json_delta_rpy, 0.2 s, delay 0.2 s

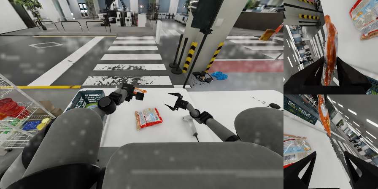R 502 -132 190, 55 83 -9, 66 -35 67, 79. L 515 121 254, 72 -30 -63, -57 25 -78, 34. Base. Camera 65 60 674, 71 -1 -71, -1 -100 0

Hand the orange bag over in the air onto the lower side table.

{"right": {"position": {"x": 1.9, "y": 4.8, "z": 0.6}, "rotation": {"roll": 0.2, "pitch": -2.0, "yaw": 1.7}}, "left": {"position": {"x": 1.7, "y": -11.3, "z": -2.3}, "rotation": {"roll": 0.6, "pitch": -0.1, "yaw": -0.3}, "grip": 0.34}}
